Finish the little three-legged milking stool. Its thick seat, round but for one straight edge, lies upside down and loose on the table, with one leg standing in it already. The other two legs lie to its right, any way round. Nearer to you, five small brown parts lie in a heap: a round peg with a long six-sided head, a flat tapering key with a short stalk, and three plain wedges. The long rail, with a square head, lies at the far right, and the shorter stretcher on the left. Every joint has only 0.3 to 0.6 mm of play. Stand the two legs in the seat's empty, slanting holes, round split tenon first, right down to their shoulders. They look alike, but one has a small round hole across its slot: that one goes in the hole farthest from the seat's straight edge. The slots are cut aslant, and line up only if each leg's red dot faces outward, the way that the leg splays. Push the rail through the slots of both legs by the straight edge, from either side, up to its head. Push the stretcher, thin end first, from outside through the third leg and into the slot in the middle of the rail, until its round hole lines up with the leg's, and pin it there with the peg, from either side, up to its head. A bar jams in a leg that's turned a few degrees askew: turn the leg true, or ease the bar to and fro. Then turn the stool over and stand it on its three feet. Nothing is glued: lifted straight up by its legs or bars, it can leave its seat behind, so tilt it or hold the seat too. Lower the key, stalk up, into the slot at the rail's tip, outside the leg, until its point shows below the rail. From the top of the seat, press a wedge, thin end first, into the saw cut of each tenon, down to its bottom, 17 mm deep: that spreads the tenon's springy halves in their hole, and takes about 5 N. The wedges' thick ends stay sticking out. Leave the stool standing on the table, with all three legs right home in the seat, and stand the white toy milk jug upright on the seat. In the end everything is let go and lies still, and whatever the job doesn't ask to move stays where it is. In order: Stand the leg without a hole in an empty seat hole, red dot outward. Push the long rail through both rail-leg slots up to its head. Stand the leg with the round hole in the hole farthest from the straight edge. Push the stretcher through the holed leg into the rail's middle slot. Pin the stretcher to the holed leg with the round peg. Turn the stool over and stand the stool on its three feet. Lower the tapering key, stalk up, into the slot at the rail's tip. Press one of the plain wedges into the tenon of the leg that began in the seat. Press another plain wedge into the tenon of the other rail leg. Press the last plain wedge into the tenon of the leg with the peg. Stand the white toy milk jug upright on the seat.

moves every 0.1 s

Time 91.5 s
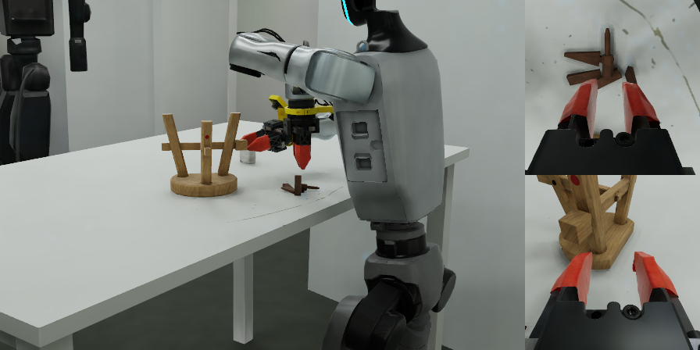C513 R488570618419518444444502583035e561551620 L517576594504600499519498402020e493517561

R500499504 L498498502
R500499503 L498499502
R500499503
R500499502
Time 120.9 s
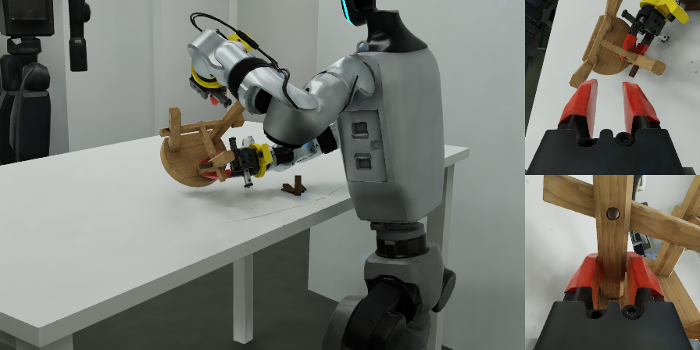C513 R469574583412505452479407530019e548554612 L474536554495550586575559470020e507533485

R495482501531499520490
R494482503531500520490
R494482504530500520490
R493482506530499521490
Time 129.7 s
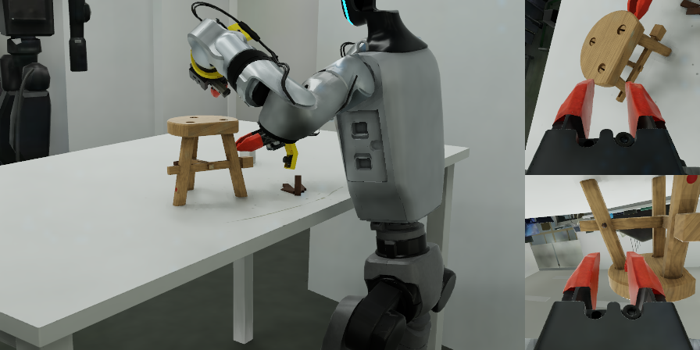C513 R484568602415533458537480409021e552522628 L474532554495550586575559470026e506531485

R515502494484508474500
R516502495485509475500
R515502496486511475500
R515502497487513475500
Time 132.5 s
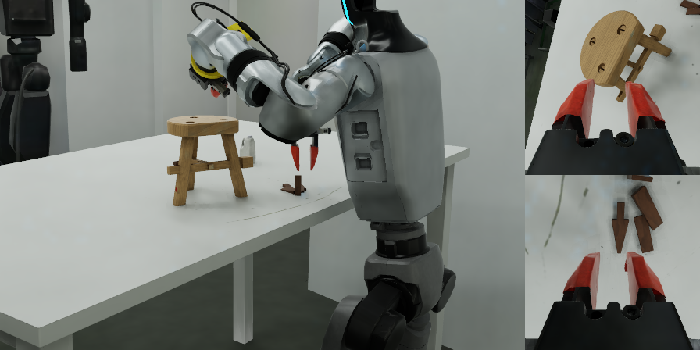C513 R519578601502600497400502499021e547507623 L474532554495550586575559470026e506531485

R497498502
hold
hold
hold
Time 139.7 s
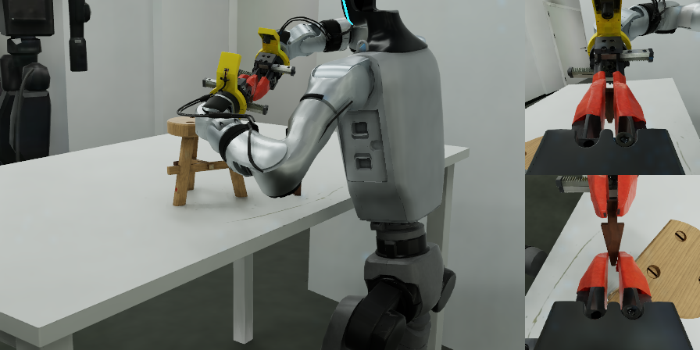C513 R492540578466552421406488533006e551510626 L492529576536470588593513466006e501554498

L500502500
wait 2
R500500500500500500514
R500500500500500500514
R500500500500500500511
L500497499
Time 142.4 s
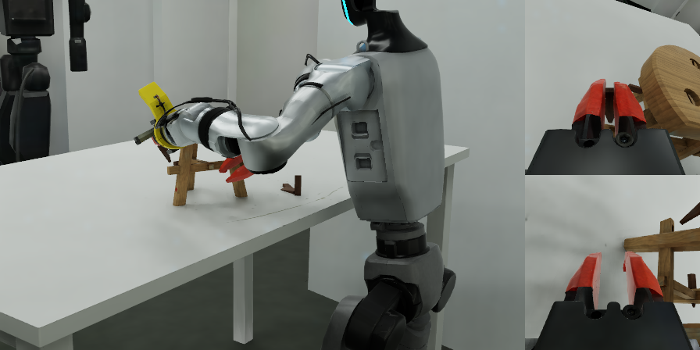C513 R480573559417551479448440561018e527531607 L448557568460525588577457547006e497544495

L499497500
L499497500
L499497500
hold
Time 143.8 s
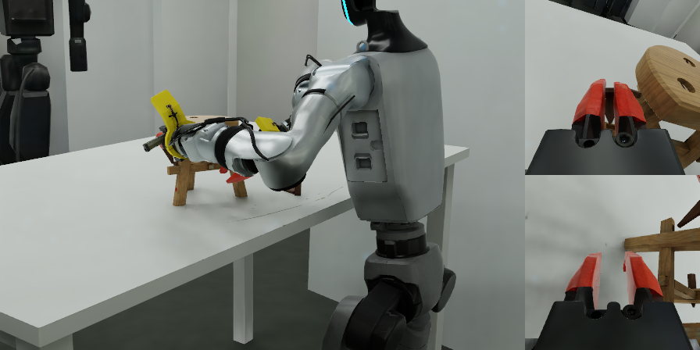C513 R480573559417551479448439560018e527531608 L450557567452512587577459548006e503550494

L507499497506496508495
L506500498505497507495
L504501499503498505495
L503504501
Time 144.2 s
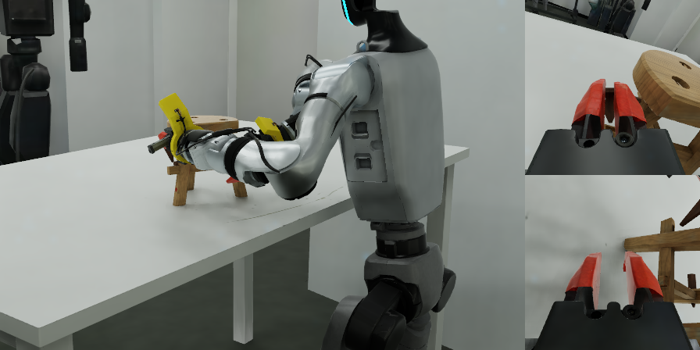C513 R480573559417551479448439560018e527531608 L451556566448503585578461549006e506553494

L504507501
L503507501
L503507499
L504506499498501500495
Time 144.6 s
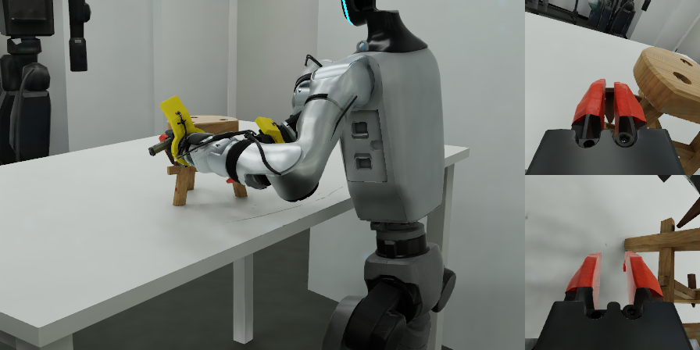C513 R480573559417551479448439560018e527531608 L451557566448503585578461549006e507554494

L505505498
L505504499498501502495
L503502502493504500495
L501502506488506498495
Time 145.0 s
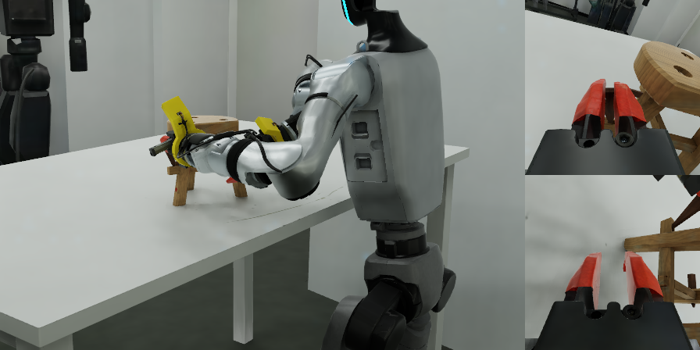C513 R480573559417551479448439560018e527531608 L452558566450506586580465549006e506552493

L501504508484507494495
L501505506488504494495
L502507505489503496495
L502508505489503497495
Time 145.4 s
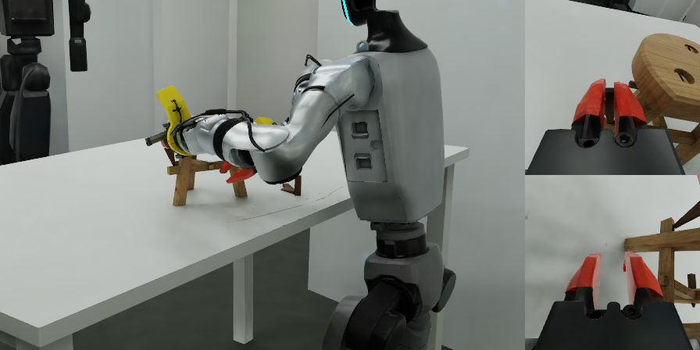C513 R480573559417551479448439560018e527531608 L451558568454521587581469550006e501547493

L502508506487504498495
L502509506487504497495
L502511503489502500495
L503513501492501502495
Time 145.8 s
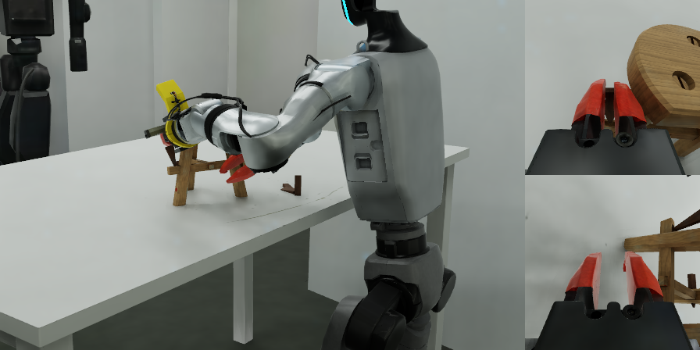C513 R480573559417551479448439560018e527531608 L452558570458530585583475550006e497543495

L504513500494501504495
L505515500494501505495
L504515499494500503495
L503515498495500500495
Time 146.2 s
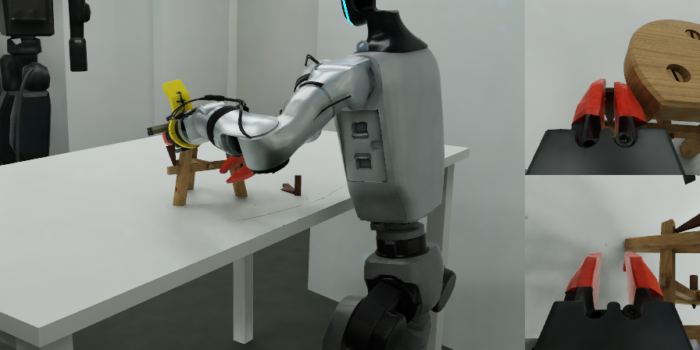C513 R480573559417551479448439560018e527531608 L452558571456528585585482549006e497544495

L503515497495500498495
L503515497495500497495
L502515496495500497495
L502515496495500497495
L503515496496500497495
L502515496496500497495
L501512495498499495495
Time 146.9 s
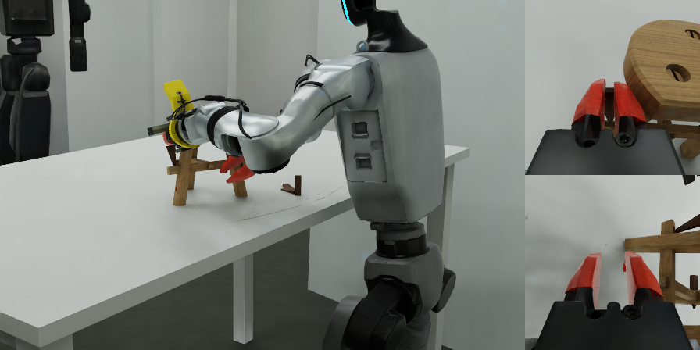C513 R480573559417551479448439560018e527531608 L452558571456528585585482549006e497544495

L499510495500499493495
L498508494501498492495
L497506494502498492495
L497504494503498493495
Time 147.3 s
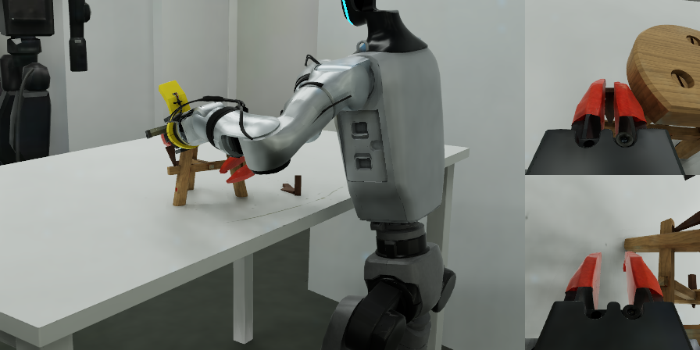C513 R480573559417551479448439560018e527531608 L452558570457528586583475550006e498544495

L496502495504498493495
L496500495504498494495
L496497496505499494495
L496496496506499494495
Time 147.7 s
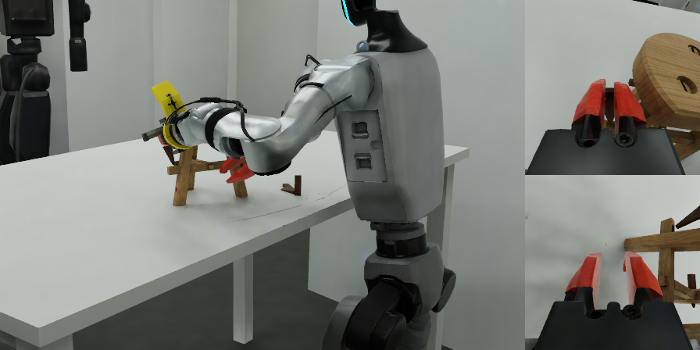C513 R480573559417551479448439560018e527531608 L450557569457526586580467550006e498544494

L497498497504499496495
hold
hold
hold
hold
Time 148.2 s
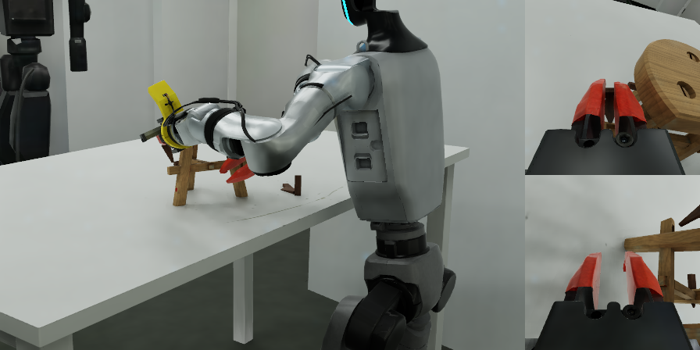C513 R480573559417551479448439560018e527531608 L450557568457525587579464549006e498545494

hold
hold
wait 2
L501500499504498502495
L503500497507497504495
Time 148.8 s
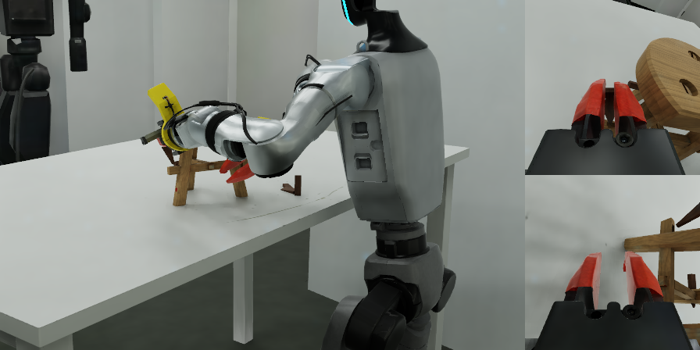C513 R480573559417551479448439560019e527531608 L450558568456523587578461550006e499546494

L504499496510496507495
L503496497510495509495
L503496497511495509495
L504496497510496508495
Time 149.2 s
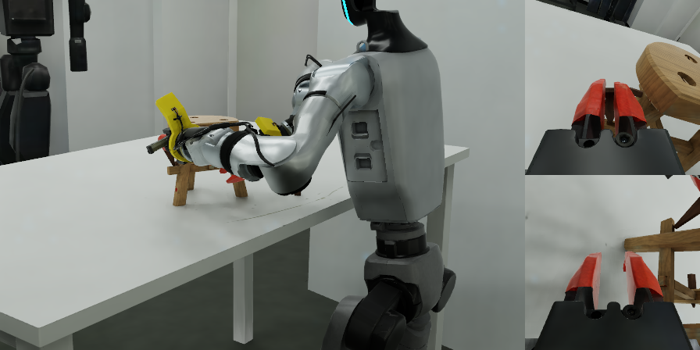C513 R480573559417551479448439560019e527531608 L451558566449509586577460550006e505552494

L504499498506498506495
L504501501502500504495
L503503502
L503505502
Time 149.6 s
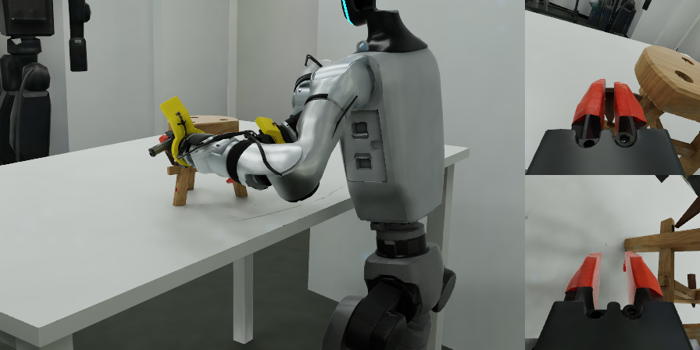C513 R480573559417551479448439560019e527531608 L451557565448503585578461549006e507554494

L503504501
L504503500
L505503500
L505503499498501502495
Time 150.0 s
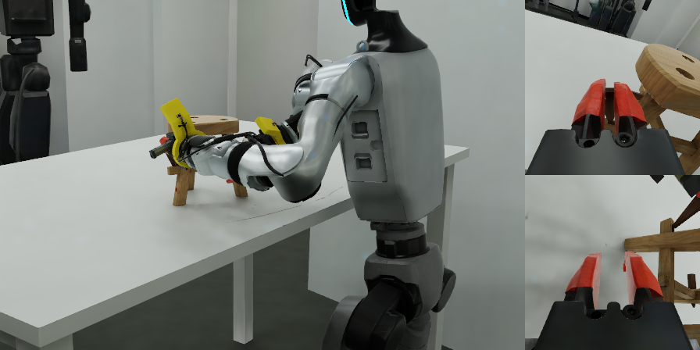C513 R480573559417551479448439560019e527531608 L452558565448503585578462549006e507554494

L503503503493503500495
L501502507488505497495
L500503509483507494495
L501504507488505495495
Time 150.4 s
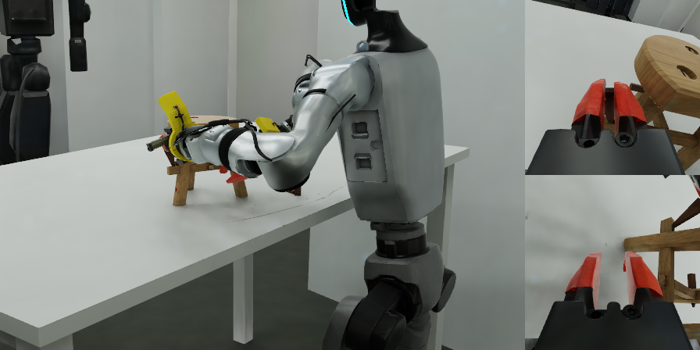C513 R480573559417551479448439560019e527531608 L451558567453515587580467550006e503549493

L502505506489504496495
L502506506489503498495
L502507506487504498495
L502508506487504498495
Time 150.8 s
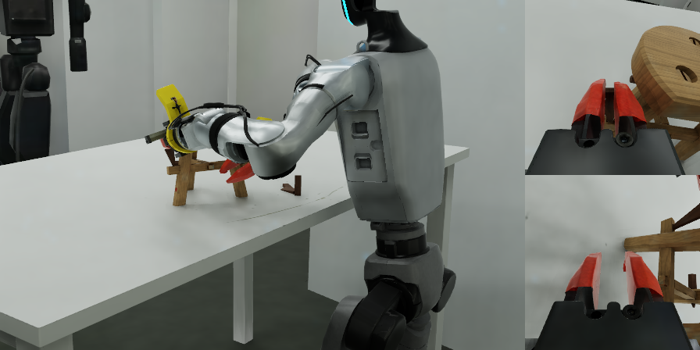C513 R480573559417551479448439560019e527531608 L451559569457527586582472550006e499545494

L503509504489502500495
L503510502492501503495
L504510502494501505495
L503508502495501507495
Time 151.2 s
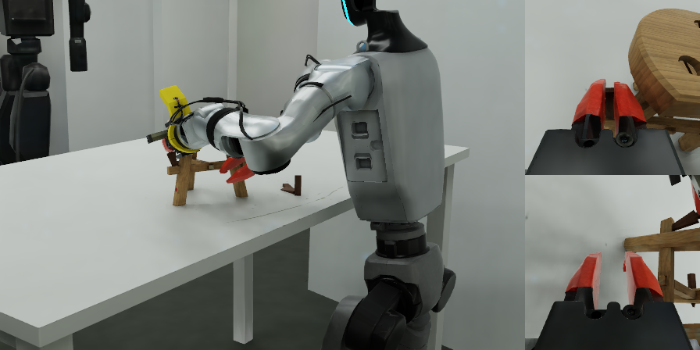C513 R480573559417551479448439560019e527531608 L452561570458533584583478551006e498544495

L502505501497500505495
L501502501499500503495
hold
hold
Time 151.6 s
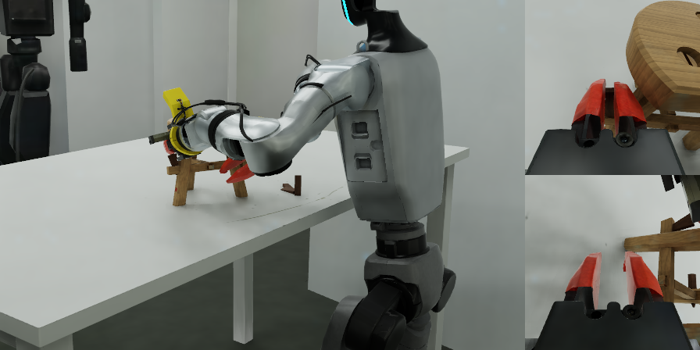C513 R480573559417551479448439560019e527531608 L453562570457533584584481551006e498545495

hold
hold
hold
hold
hold
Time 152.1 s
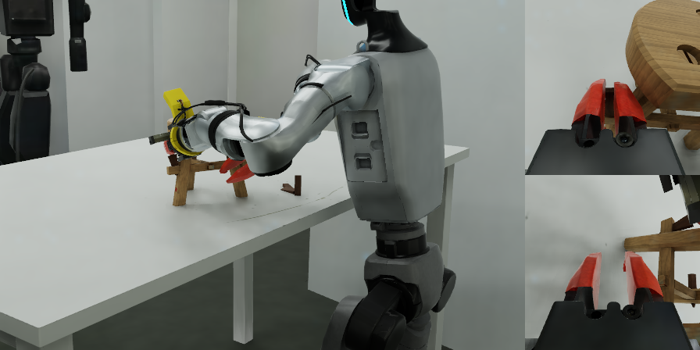C513 R480573559417551479448439560019e527531608 L453562570457533584584482551006e498545495

hold
L500500500500500500514
L499500499500500500505
hold
hold
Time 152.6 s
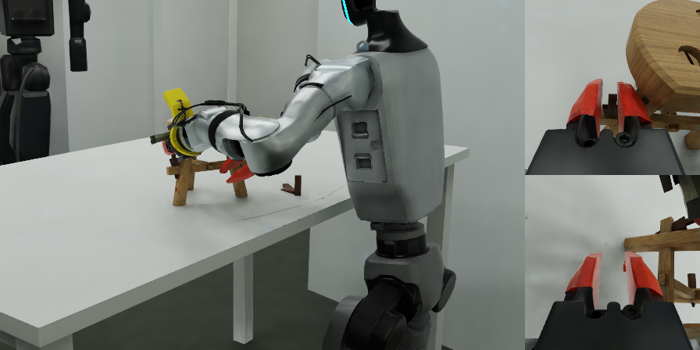C513 R480573559417551479448439560019e527531608 L453562570457533584584482551011e498545495

hold
hold
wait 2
R514493513505493506514 L502497492
R528487526511486511514 L505494484
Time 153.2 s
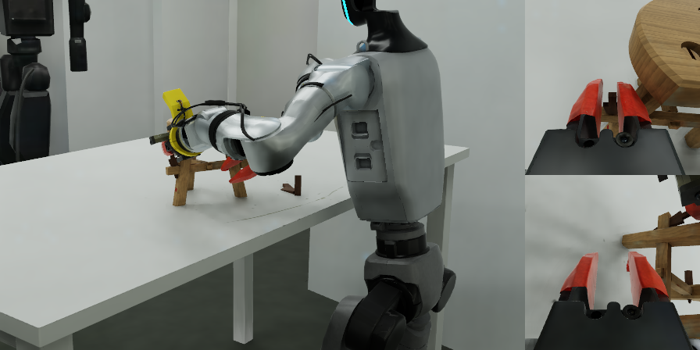C513 R482572563415549479448435556028e530530611 L453563568456534583584482552011e499543493

R539481534515480516508 L508487470498502500516
R544482528515477516500 L509480461498504501516
R546482526515476516500 L519486471494512503510
R546483526515476515500 L527492487492518505500
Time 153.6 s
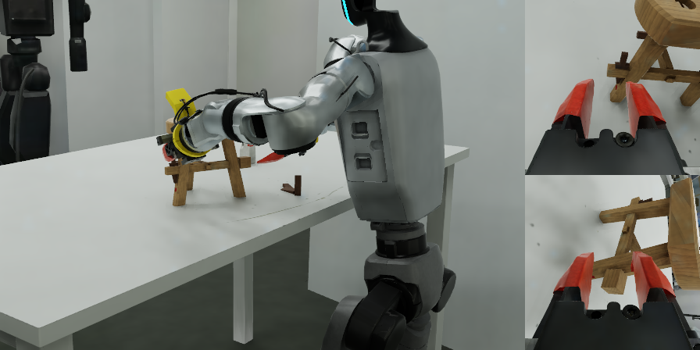C513 R495564577413537468454417531032e544519624 L458562555462541583587485547027e506535486

R544484525515476515500 L542503508488522505500
R542487525515476515500 L553512518485522504500
R530489523515478515500e554486505 L562516526485522502500
R518491524516480516500e542496502 L563520526485521501500
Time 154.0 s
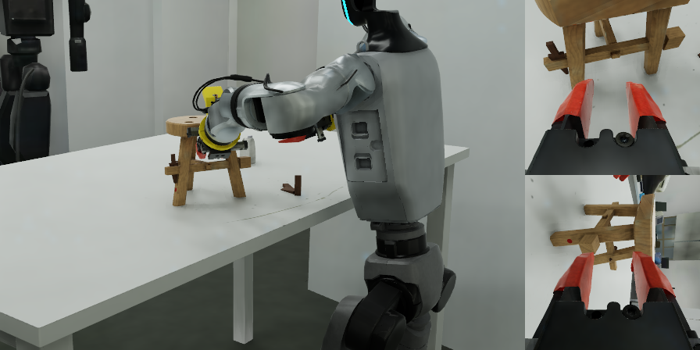C513 R505557589415525454470405505032e563510628 L475564562481553582597497523027e504530487

R506489524516481518500 L565523525485520500500
R498486524516482521500 L565524524485519498500
R494484527515484522500 L564524525486515495500
R493484529514486522500 L567532525484513492500
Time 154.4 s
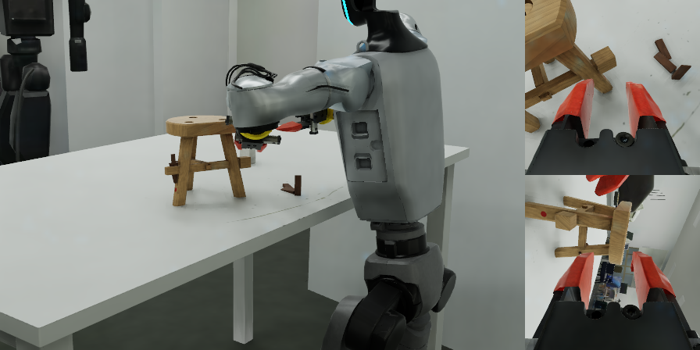C513 R504552597421513440496401484032e567510628 L493564577495558581600506503027e493532497

R493483531515486522500e493505501 L570541521479514491500
R492483532515486523500e490507502 L564535523481513496500
R494488522510491515500 L540525511486508497500
R496493512506496507500 L519519498489504499500
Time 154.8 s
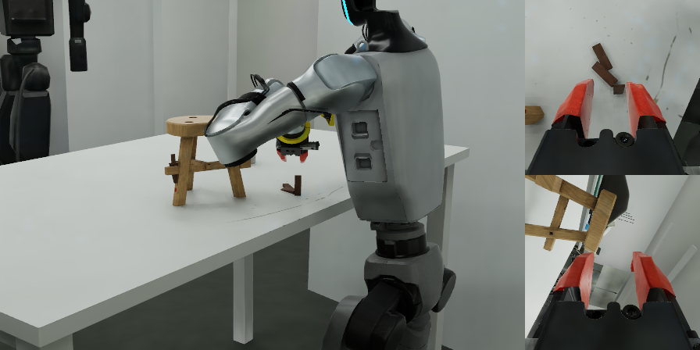C513 R502547605429506430521406472032e564511628 L511572586507569572599500489027e485547520

R499497506 L502512492493500500500
R499498504 L505505497497501499500
R499498503 L505502498
R499498503 L505502499
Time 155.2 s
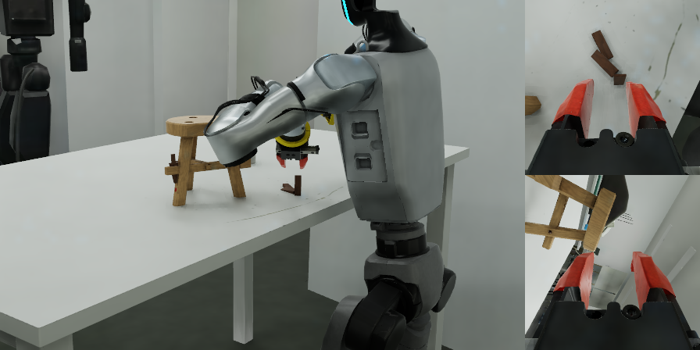C513 R502547605429506429521407471032e564511628 L511574584507571570600500490027e485547520

R499499503 L503501499
R499500502 L502501500
hold
hold
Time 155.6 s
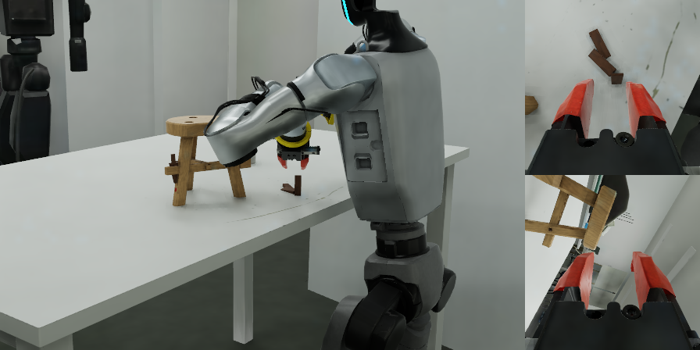C513 R502547606429506430521407470032e564511628 L512574584508572569599500489027e485547520

hold
hold
L503507503
L505513505
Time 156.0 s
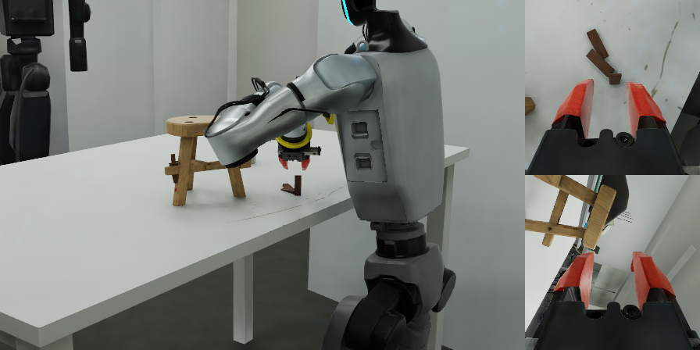C513 R502547606429506430521407470032e564511628 L513575585509572569599499489027e485548521

L505517506500500499500
L501512503
L500510503
L501508503
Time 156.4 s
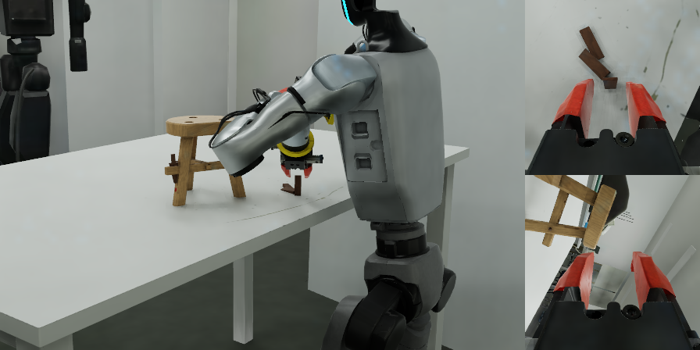C513 R502547606429506430521407470032e564511628 L514579586509572569599498489027e487552522

L502509504
L501509503
L501506502
L501506502
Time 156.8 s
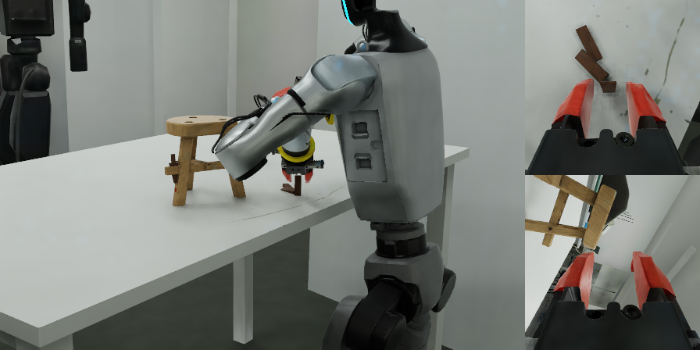C513 R502547606429506430521407470032e564511628 L515582587509572569599498489027e488553522

L501506504
L501506504
L500503502500500500491
L500502500500500500491
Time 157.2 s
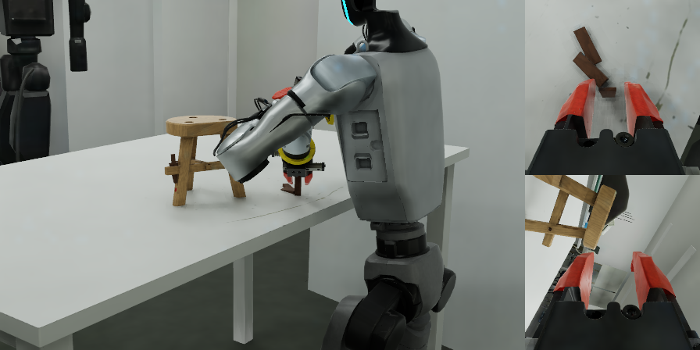C513 R502547606429506430521407470032e564511628 L515583589509572569599498489021e489554523

L500501499500500500495
hold
hold
hold
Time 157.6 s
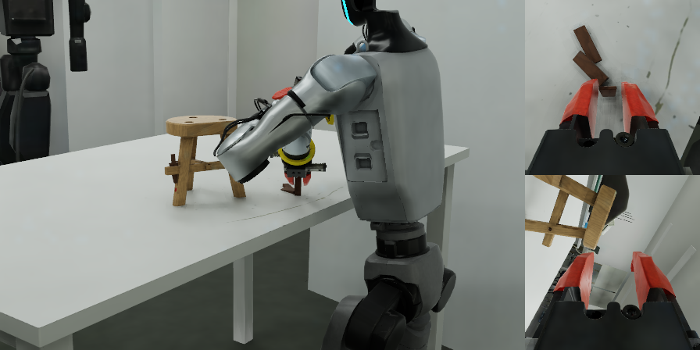C513 R502547606429506430521407470032e564511628 L515583589509572569599498489019e489554523

L500500500500500500482
L501499500500501500482
L501500500500501500489
L501499500500500500489
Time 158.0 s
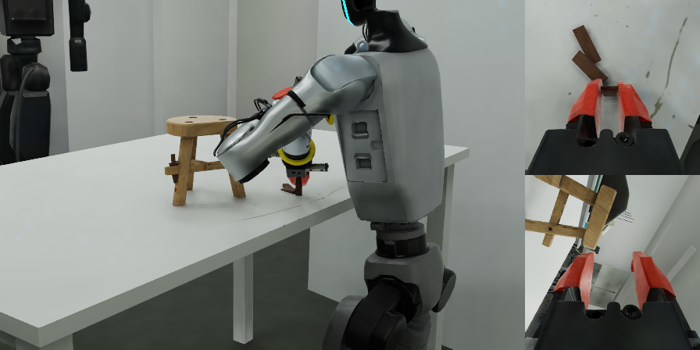C513 R502547606429506430521407470032e564511628 L515583588509572569599498489012e489554523

L500500500500500500489
hold
hold
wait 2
R497497498502498507500 L497477496501501498490
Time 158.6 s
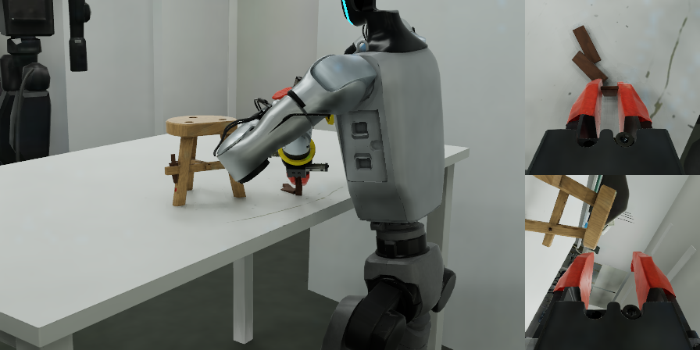C513 R502547606429505430522407471032e563512628 L515582588509572569599498489012e488553522

R493494495505496514500 L493454493502501495490
R490491493507495519500 L487439484505503489490
R489489494509495521500 L485439476507504482490
R489489494509495521500 L480438474510505479490
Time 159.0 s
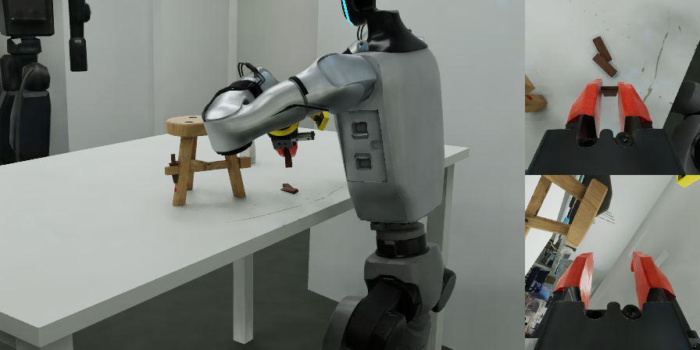C513 R498545603432496427541415467032e560514629 L508565581519568571598486487012e484540513

R489490494509495521500 L481434477513506479490
R489490494509495521500 L477437491513507479490
R489489494509495521500 L470441504513506480490
R489488494509495522500 L462453523512506479490
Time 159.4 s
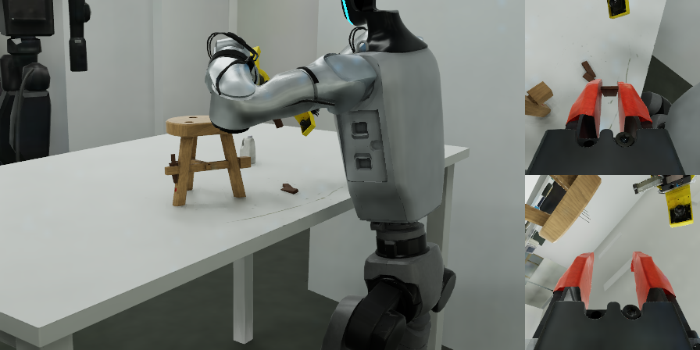C513 R495542601439487422561430463032e556517628 L502545579542550576590465473012e486531506

R490489494509494522500 L456465535509505478490
R493492497507496515500 L452474543506505477490
R497494500504499508500 L449478544504504477490
R500496502502500503500e504503501 L462490527501501484490
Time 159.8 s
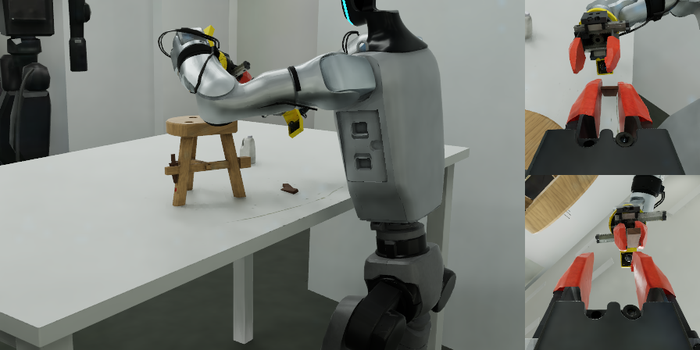C513 R492540600444483419572442462032e553519628 L489534594560528575575446461012e480531523

R500497500e504503501 L477500511499498493490
R500498500 L491502499
R499497500 L497497500
L498496500
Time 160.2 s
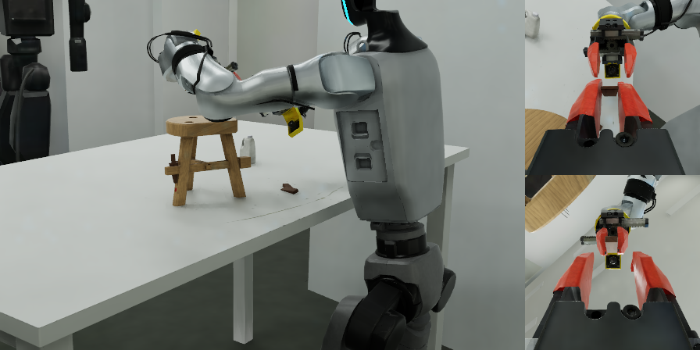C513 R493540600444483419573443462032e554520628 L485535595560528575573442463012e479530526

L498496500
L498496500
L499496500
L499497500
